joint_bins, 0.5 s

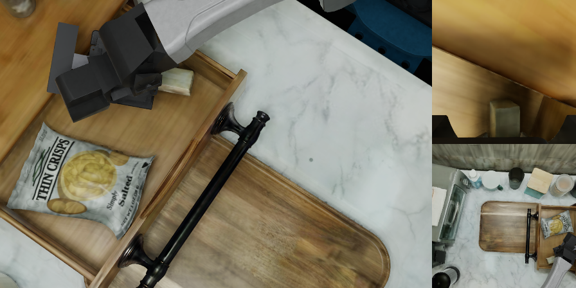R joints -30 139 127 -71 25 33, 375 -277 69, -11 -42 -90, -88 -37 28, 44. Camera 559 -22 991, -16 -11 -98, -56 83 0

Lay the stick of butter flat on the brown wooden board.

128 128 127 128 128 128 133
